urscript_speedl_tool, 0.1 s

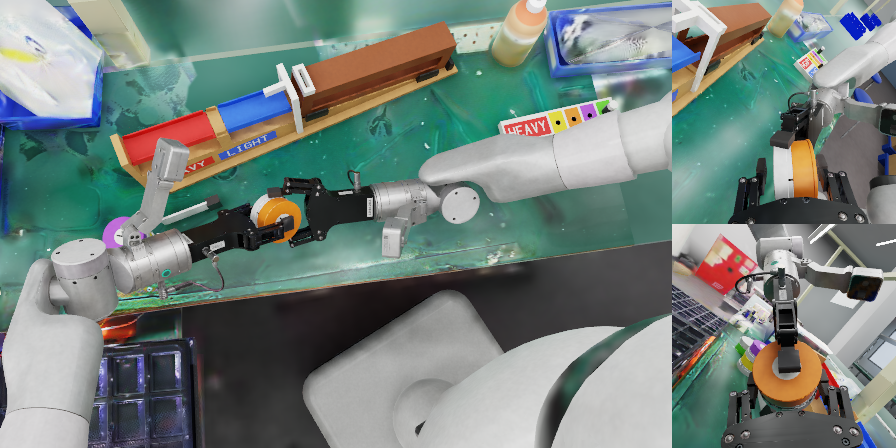R -79 815 202, -97 -16 -16, -2 -65 76, 61. L -89 805 195, 79 45 41, 61 -61 -50, 52. Camera 948, 0 97 22, 100 0 0

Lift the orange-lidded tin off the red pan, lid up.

speedl(in_tool([0.000, 0.000, 0.000, 0.00, 0.00, 0.00]), a=5) # right
rq_move(73) # right
speedl(in_tool([-0.001, -0.001, -0.104, 0.00, 0.00, 0.00]), a=5) # left
rq_move(67) # left
